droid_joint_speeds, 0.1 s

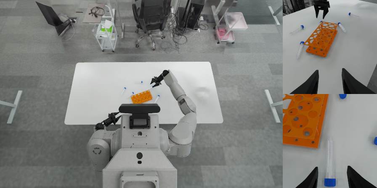R joints -38 -30 48 60 -4 18 86, 581 -132 59, -34 66 -67, 89 47 1, 42. L joints -51 -1 21 -135 -3 4 66, 235 189 186, 59 -73 -35, -77 -63 0, 34. Camera 24 -8 1321, 34 0 -94, -1 -100 0

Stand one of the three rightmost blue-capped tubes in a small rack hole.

[0.01, 0.03, 0.02, -0.07, 0.01, 0.07, -0.02, 0.53, -0.03, 0.00, 0.06, -0.02, 0.05, 0.02, 0.00, 0.60]
